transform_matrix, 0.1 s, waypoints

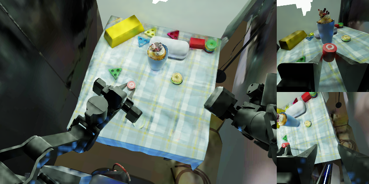R 343 -194 215, 38 16 -91, -27 -92 -27, 44. L 396 103 73, 89 -33 -32, -38 -91 -13, 24. Camera 149 2 753, 33 9 -94, 26 -96 0
right matrix: 0.885 -0.269 0.381 0.343 -0.348 -0.924 0.157 -0.194 0.310 -0.272 -0.911 0.215; gripper: 0.044
left matrix: 0.248 -0.383 0.890 0.396 -0.234 -0.915 -0.329 0.103 0.940 -0.127 -0.317 0.073; gripper: 0.024

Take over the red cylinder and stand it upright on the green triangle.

right matrix: 0.907 -0.051 0.419 0.331 -0.049 -0.999 -0.016 -0.264 0.419 -0.006 -0.908 0.215; gripper: 0.045
left matrix: 0.324 -0.144 0.935 0.403 -0.045 -0.990 -0.137 0.156 0.945 0.003 -0.327 0.048; gripper: 0.014
